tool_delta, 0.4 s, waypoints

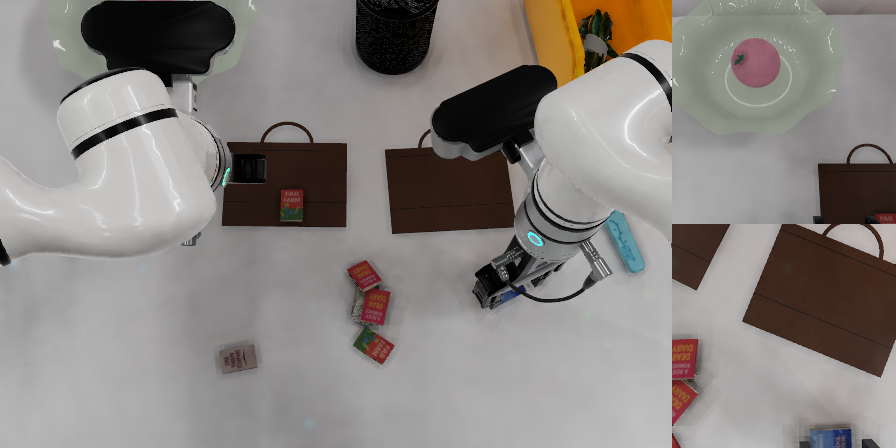R 162 760 245, 0 100 0, 89 0 46, 43. L -102 700 331, 1 92 40, 100 0 -1, 28. Camera 785, 0 93 37, 100 0 0

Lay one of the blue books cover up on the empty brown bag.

R501498512500500499497 L500500500500500500499
